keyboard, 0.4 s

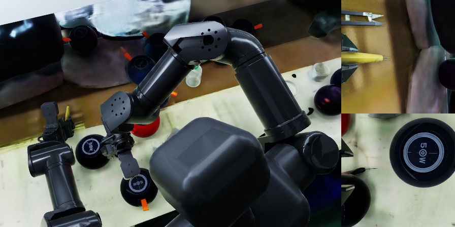R -178 893 364, -14 99 9, -90 -9 -42, 42. L -420 1002 545, -10 62 78, 99 0 13, 17. Camera 1020, 0 87 50, 100 0 0

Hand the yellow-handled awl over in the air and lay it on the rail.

R> f3 w2 i2 q3 l1 L> x17
